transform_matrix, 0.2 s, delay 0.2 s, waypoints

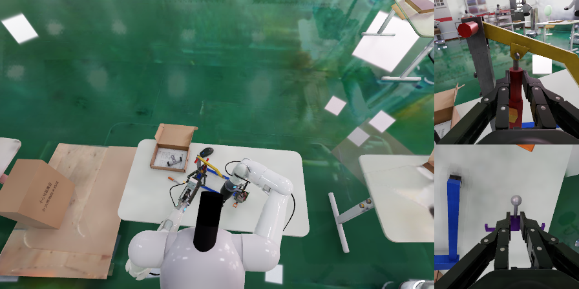R 321 -45 85, -16 29 -94, -97 11 20, 14. L 507 42 215, 91 -42 2, -41 -90 -12, 18. Camera -116 -36 1495, 52 0 -85, 3 -100 1
right matrix: -0.163 -0.974 -0.160 0.321 -0.952 0.112 0.286 -0.045 -0.261 0.199 -0.945 0.085; gripper: 0.014
left matrix: -0.067 -0.415 0.907 0.507 -0.096 -0.903 -0.420 0.042 0.993 -0.115 0.021 0.215; gripper: 0.018

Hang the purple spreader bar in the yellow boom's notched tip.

right matrix: -0.738 -0.653 -0.169 0.337 -0.653 0.627 0.426 -0.065 -0.172 0.425 -0.889 0.115; gripper: 0.000
left matrix: -0.068 -0.411 0.909 0.507 -0.088 -0.905 -0.416 0.042 0.994 -0.108 0.025 0.215; gripper: 0.008
